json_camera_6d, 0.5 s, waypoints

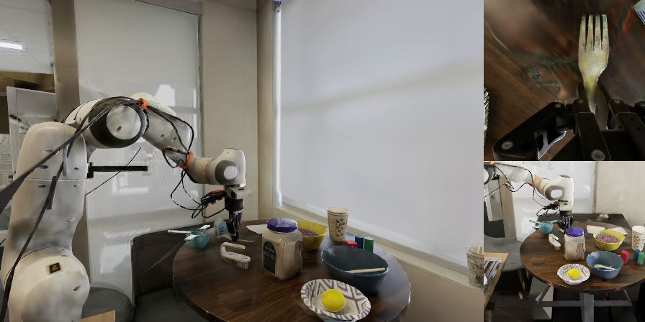R -27 299 920, 1 100 8, 28 -7 96, 17. Camera 390, 0 -100 -6
{"arm": {"position": [-0.027, 0.299, 0.920], "rotation": [-0.960, -0.012, 0.281, 0.281, -0.075, 0.957], "gripper": 0.017}}

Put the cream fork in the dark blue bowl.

{"arm": {"position": [-0.026, 0.254, 0.917], "rotation": [-0.961, -0.018, 0.277, 0.277, -0.063, 0.959], "gripper": 0.000}}
